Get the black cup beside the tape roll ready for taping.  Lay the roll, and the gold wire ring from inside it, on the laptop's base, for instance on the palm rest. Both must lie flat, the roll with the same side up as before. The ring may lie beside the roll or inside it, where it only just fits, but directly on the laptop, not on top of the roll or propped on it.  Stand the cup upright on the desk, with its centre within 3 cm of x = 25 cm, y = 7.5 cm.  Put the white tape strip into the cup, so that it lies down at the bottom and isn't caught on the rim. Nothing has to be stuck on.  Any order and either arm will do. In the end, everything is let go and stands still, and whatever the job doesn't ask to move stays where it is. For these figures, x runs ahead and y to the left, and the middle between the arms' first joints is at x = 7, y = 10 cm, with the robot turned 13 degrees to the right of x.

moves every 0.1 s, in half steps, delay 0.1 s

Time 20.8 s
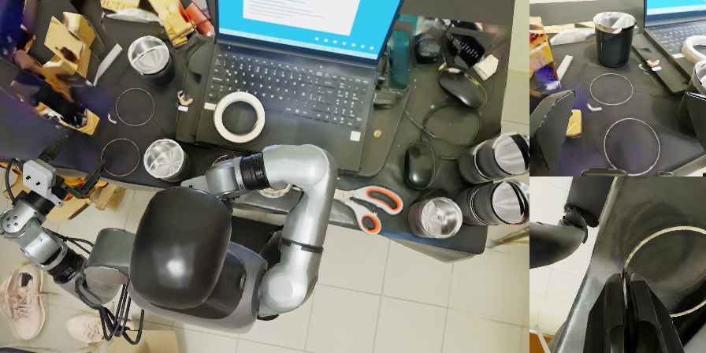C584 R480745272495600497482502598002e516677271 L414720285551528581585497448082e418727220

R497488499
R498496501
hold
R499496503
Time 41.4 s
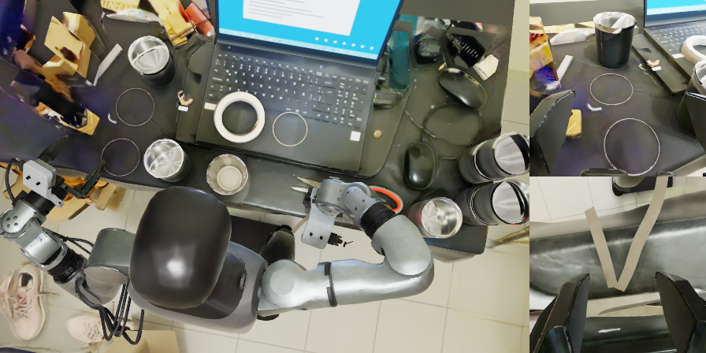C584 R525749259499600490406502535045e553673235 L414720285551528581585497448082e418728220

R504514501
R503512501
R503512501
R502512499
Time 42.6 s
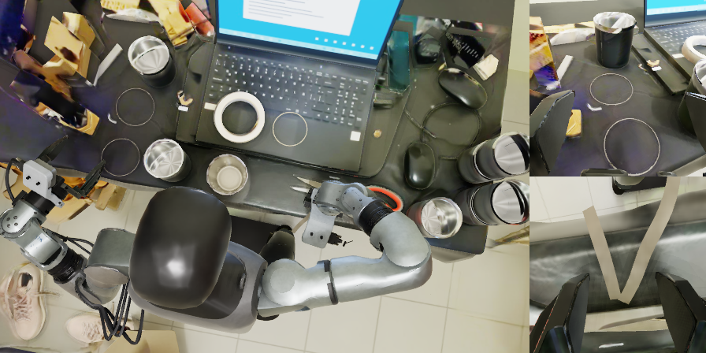C584 R526754259499600491406502535045e553675237 L414720285551528581585497448082e418728220

hold
R499502498
R499504498
R499504498498498501460
R499504498498498501460
R501502496498500501468
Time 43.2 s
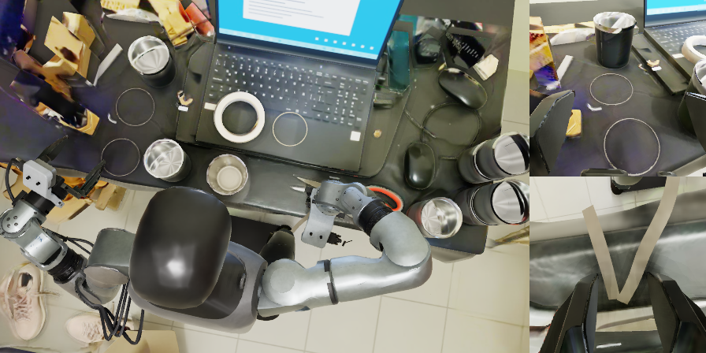C584 R525754260498600491406501535029e553675237 L414720285551528581585497448082e418728220

R501502496498500501474
R501502496499500498474
R503504495497500499474
R501482497
R501462496
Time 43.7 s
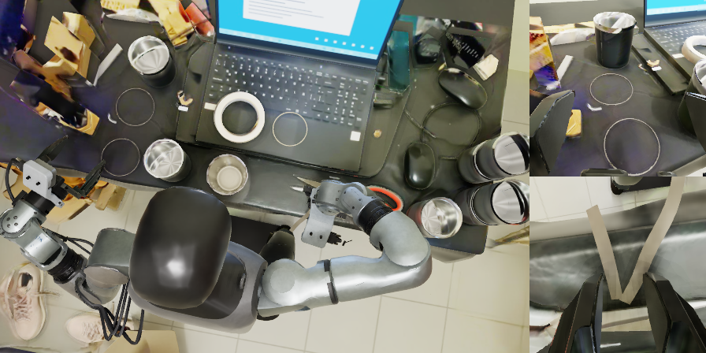C584 R525753260498600491406501535026e553675237 L414720285551528581585497448082e418728220

R499450496
R494450496
R494468496
R495484497
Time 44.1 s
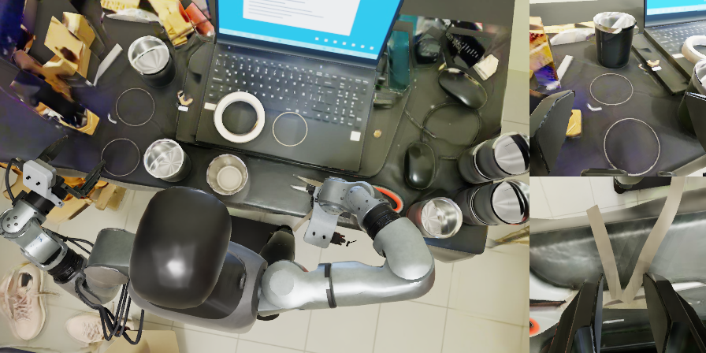C584 R526746260499600491406502535026e553672234 L414720285551528581585497448082e418728220

R495496497
R496496501
R496496501
R496496501
R497496503
R497496503
R497498503
R499498503
R499498503
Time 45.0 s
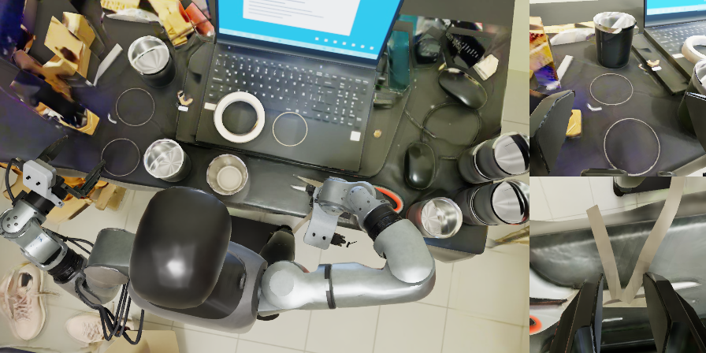C584 R526745259499599490406502535026e553672233 L414720285551528581585497448082e418728220

R499498503
hold
R499498503
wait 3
R480484509502504499490
R459470517502508499490
R429450529503516501490
R412440534503520501490
R399432539502526499490
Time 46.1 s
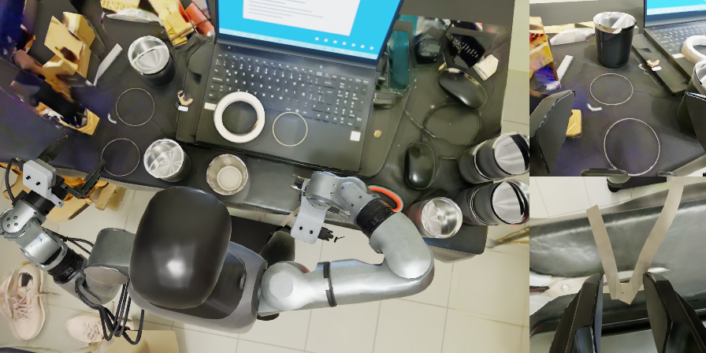C584 R518739263499600492408502539026e551670237 L414720285551528581585497448082e418728220

R395430538502528499490
R405446531500530500490
R416462525500528500490
R425474522501528497490
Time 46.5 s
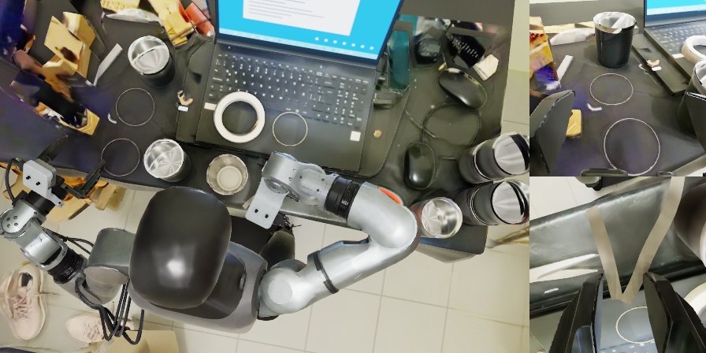C584 R500729270498600494413501550026e544666249 L414720285551528581585497448082e418728220

R447480519504520499490
R452488520504522499490e458498539
R450492520504520501490
R445494518504518499490
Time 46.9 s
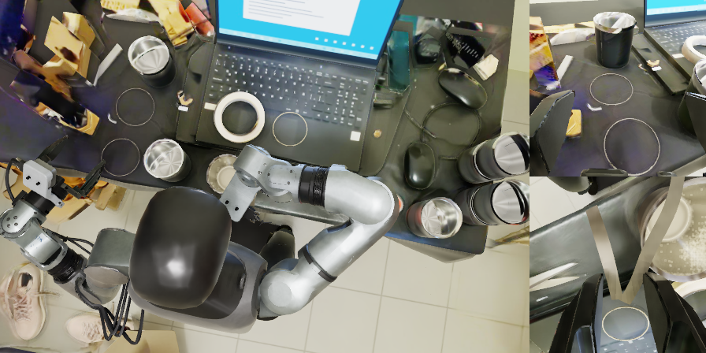C584 R490727272500600494419503559026e536665258 L414720285551528581585497448082e418728220

R456492520506518500490
R464494518506516500490
R469494516506512500490
R475494514504510501490
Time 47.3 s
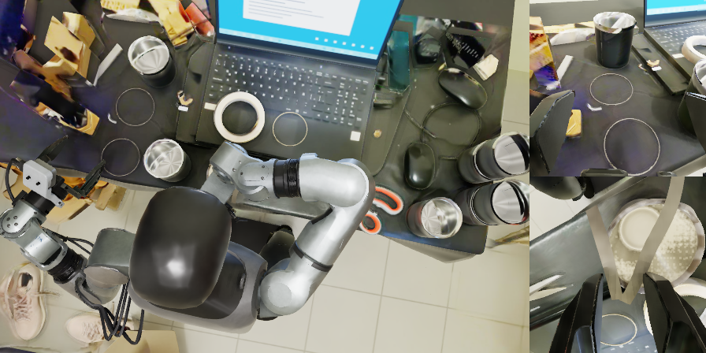C584 R483727274501600494424504565026e528665264 L414720285551528581585497448082e418728220

R479494513505508503490
R481494512505508503490
R481494512504506501490
R481494512504506501490
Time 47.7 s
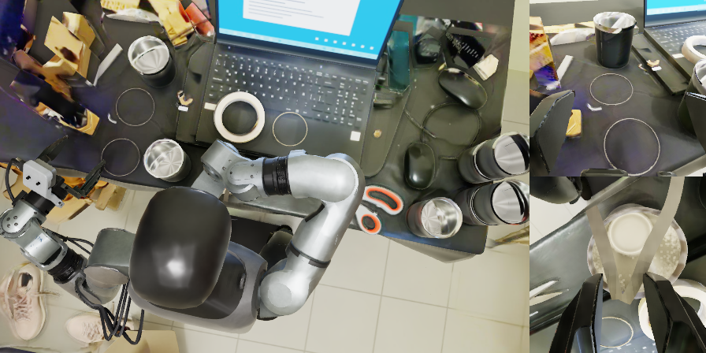C584 R480727275501600495427504568026e524665265 L414720285551528581585497448082e418728220

R481494512504506501490
R488494510504504501490
R492494509
R496494508
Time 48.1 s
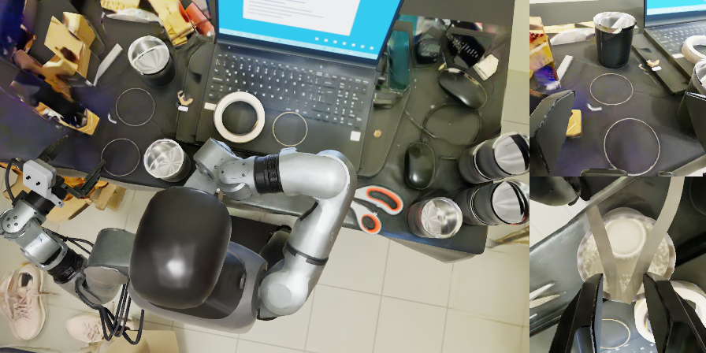C584 R478727276501600495428504569026e522665266 L414720285551528581585497448082e418728220

R496494508
R494494508
R494494508
R496494508
R496494508
R496494508
R496494508
R496494508
R496494508
R497496505
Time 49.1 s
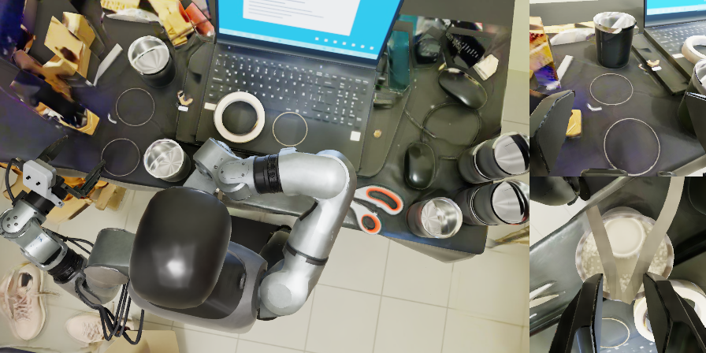C584 R477727276501600496428504570026e522665266 L414720285551528581585497448082e418728220

R499498503
R499498503
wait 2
R503518503
R506538504
R506556504
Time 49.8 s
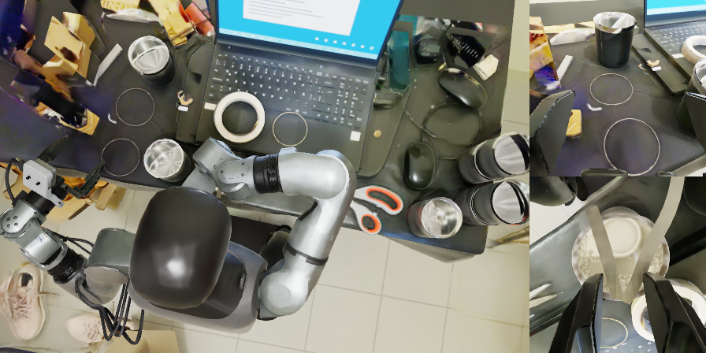C584 R477726276500600496429503570026e522665266 L414720285551528581585497448082e418728220

R505558503
R503558501
R503554503
R503538503
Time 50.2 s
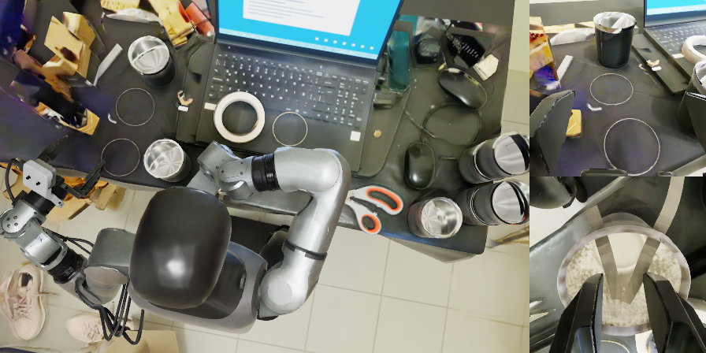C584 R477737276500600495429503570026e521671269 L414720285551528581585497448082e418728220

R506532504
R503528503
R503530501
R503524501
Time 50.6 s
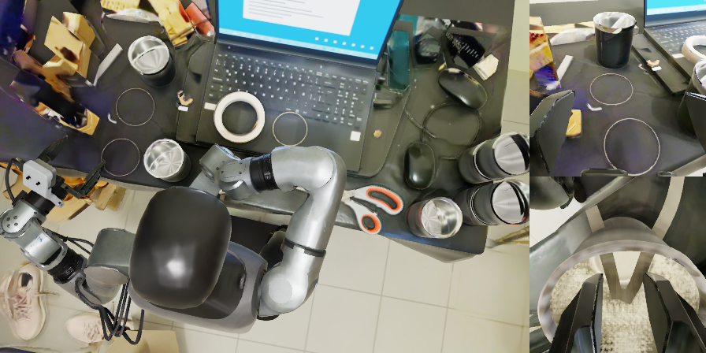C584 R477743276500600496429503570026e520675270 L414720285551528581585497448082e418728220

R504520501
R503516501
R503516501
R502514499
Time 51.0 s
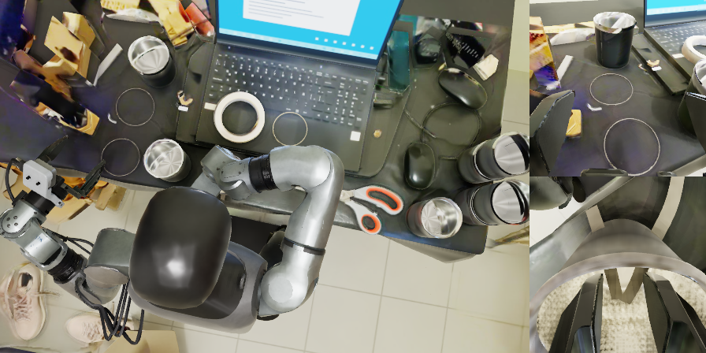C584 R477745277500600496429503570026e519677270 L414720285551528581585497448082e418728220

R502514499
R502514499
R502512499500498500514
R504508499500498500506
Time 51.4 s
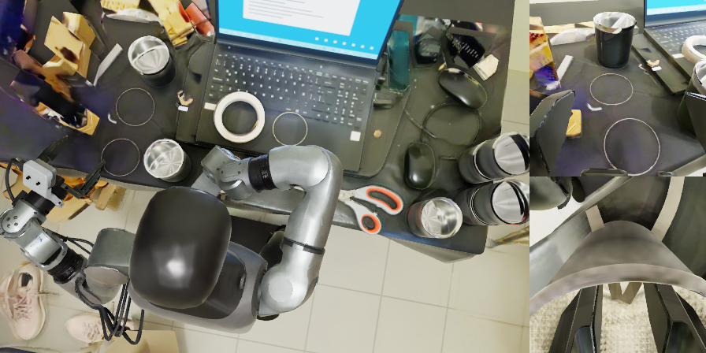C584 R477747277500600496429503571026e519678271 L414720285551528581585497448082e418728220

R502504499
hold
hold
R503502497
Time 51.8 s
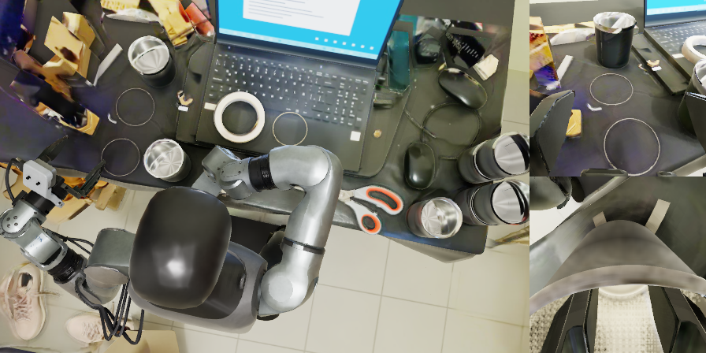C584 R477748277500600496429502570032e519678271 L414720285551528581585497448082e418728220

R503502497
R503502497
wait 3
R500480500
R500458500
R497428499
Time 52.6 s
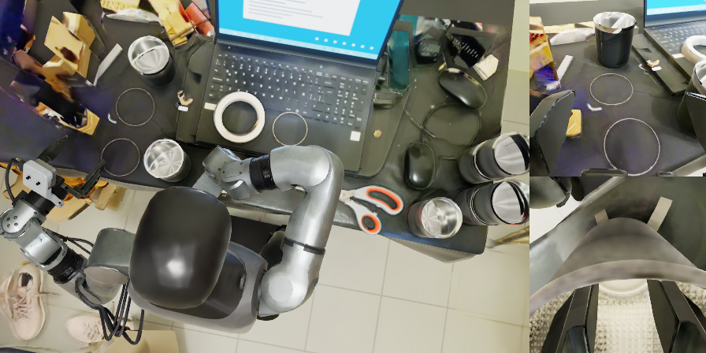C584 R478746278500600498429502570032e519677270 L414720285551528581585497448082e418728220

R496414495
R496408493
R497408490
R525432488493500504500
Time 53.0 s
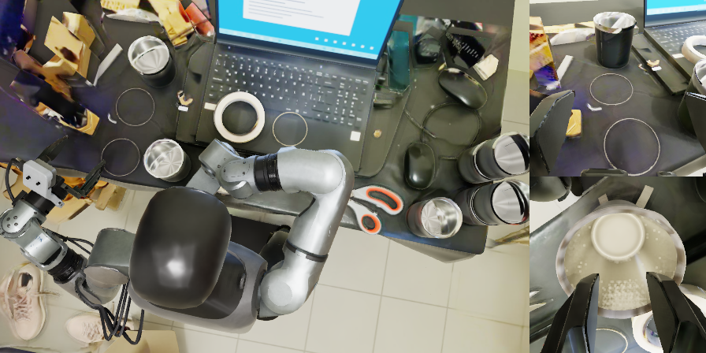C584 R478732278500600499429501570032e523669267 L414720285551528581585497448082e418728220

R551454484490500507500
R553476483490498507500
R555490482490494507500
R562498484490494507500
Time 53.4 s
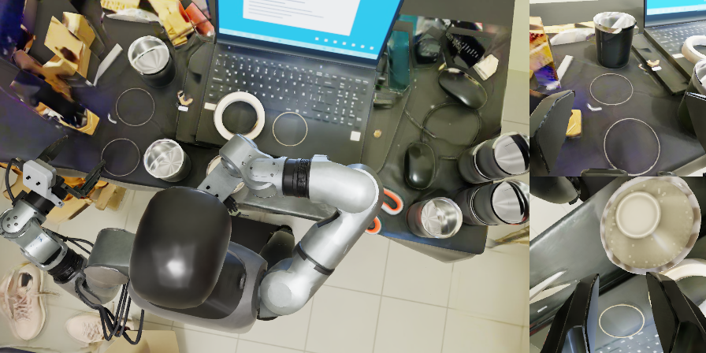C584 R487724277496600494430501572032e533665260 L414720285551528581585497448082e418728220

R574500487492496509500
R568500484492494507500
R556500486493494504500
R545500490493494504500
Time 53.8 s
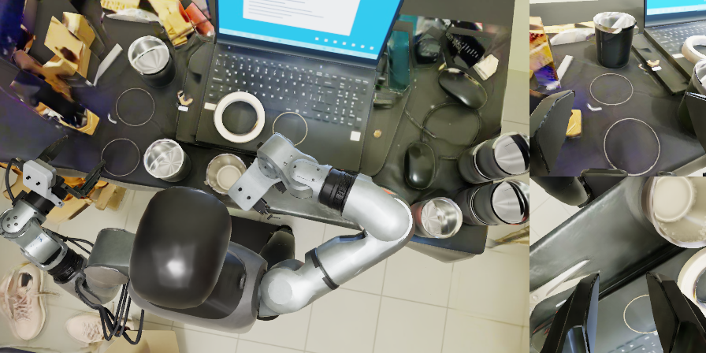C584 R499724274491599490430501572032e544667250 L414720285551528581585497448082e418728220

R536500495495496504500
R530500495495498504500
R524500496
R520500498497498503500
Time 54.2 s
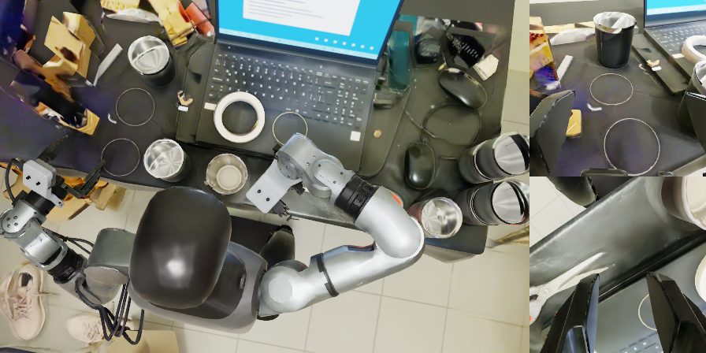C584 R505724273489599487429501571032e548668245 L414720285551528581585497448082e418728220

R516500497
R514500498496500501500
R514500498
R516500497496500501500
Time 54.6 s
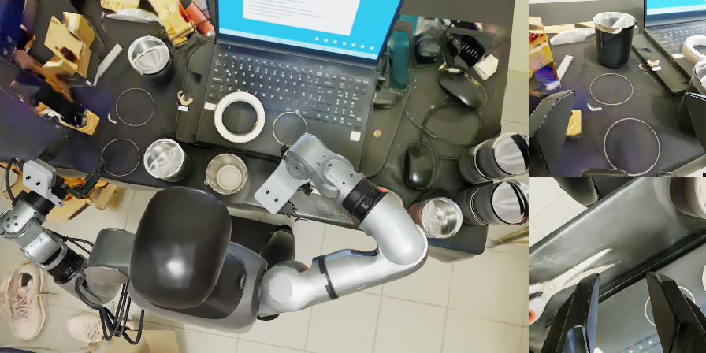C584 R508724273488598486429501570032e549668242 L414720285551528581585497448082e418728220

R514500498e499490492
R506500500e497488497
hold
R499504496495502504500
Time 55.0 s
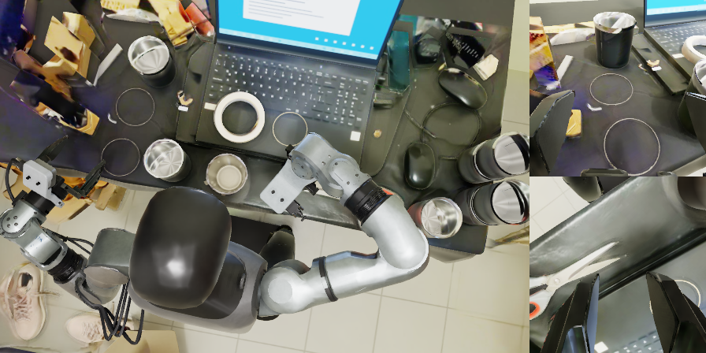C584 R510724273489598486428502569032e549667241 L414720285551528581585497448082e418728220

hold
hold
hold
hold
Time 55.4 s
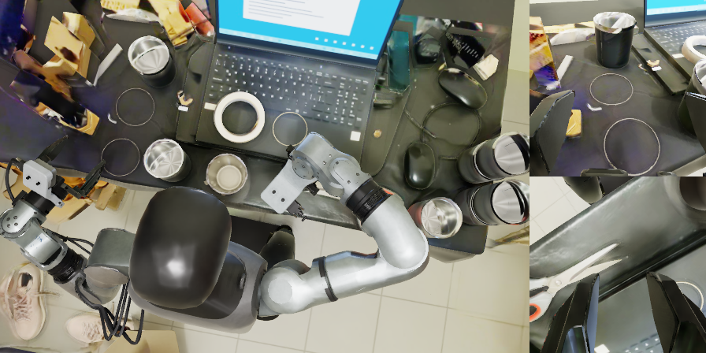C584 R510724272489598485428502569032e549667241 L414720285551528581585497448082e418728220

hold
hold
hold
hold
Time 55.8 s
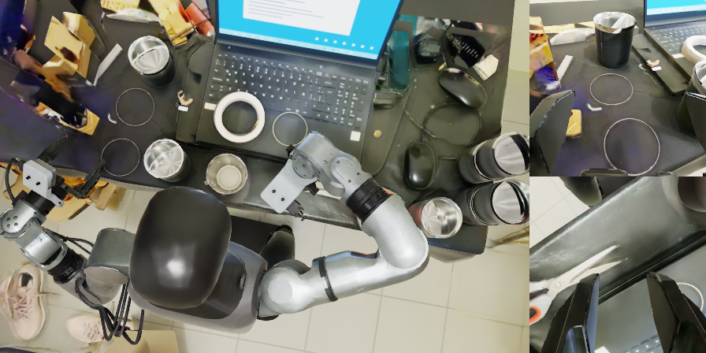C584 R510724272488598485429502570032e549667241 L414720285551528581585497448082e418728220

hold
hold
hold
hold
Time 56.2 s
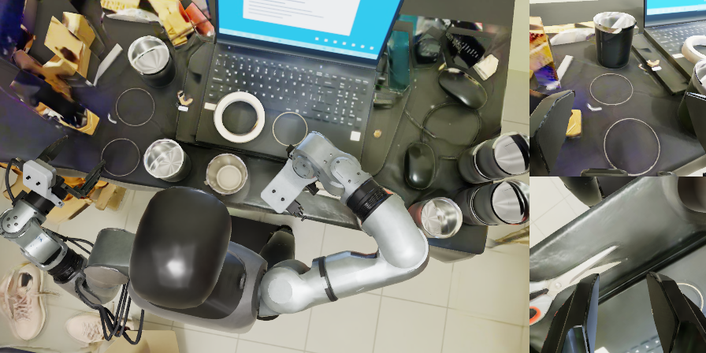C584 R510724272488598484428502570032e549667241 L414720285551528581585497448082e418728220

hold
hold
hold
hold
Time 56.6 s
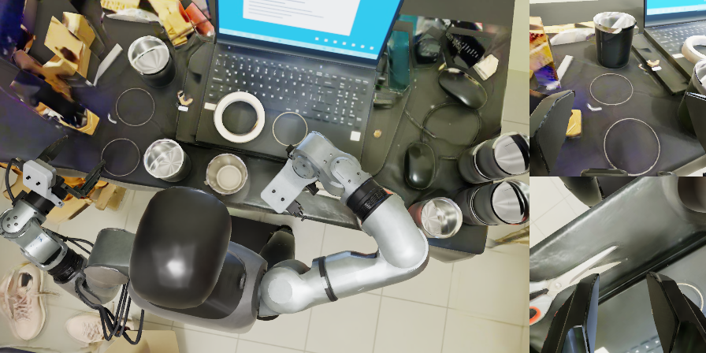C584 R510724272488598484428502570032e549667241 L414720285551528581585497448082e418728220

hold
hold
hold
hold
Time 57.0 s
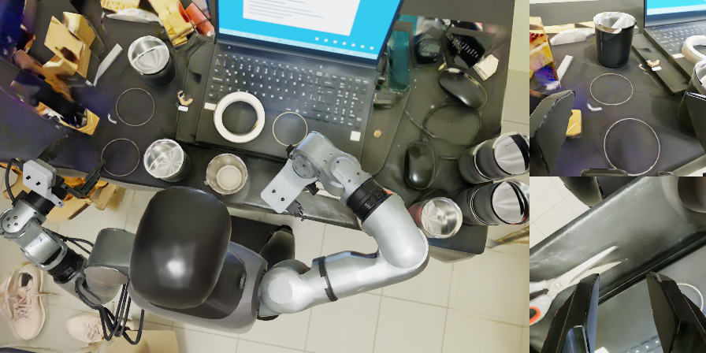C584 R510724272488598484428502570032e549667241 L414720285551528581585497448082e418728220

done
